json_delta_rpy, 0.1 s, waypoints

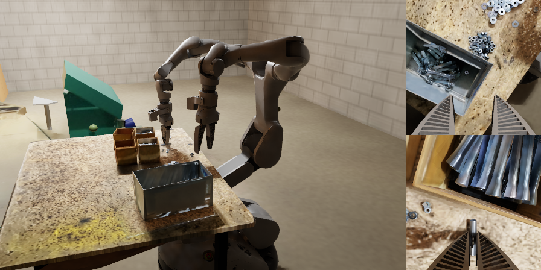R 461 -302 18, 0 -1 -100, 16 -99 0, 10. L 464 332 226, 8 0 -100, -87 -49 -7, 69. Camera 963 1682 808, -32 -88 -34, -94 35 0

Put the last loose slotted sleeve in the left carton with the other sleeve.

{"right": {"position": {"x": 1.2, "y": 22.3, "z": 99.7}, "rotation": {"roll": 1.2, "pitch": -3.3, "yaw": 7.5}, "grip": 0.00}, "left": {"position": {"x": -0.2, "y": -0.7, "z": 0.2}, "rotation": {"roll": -0.1, "pitch": 0.2, "yaw": 0.0}, "grip": 0.58}}
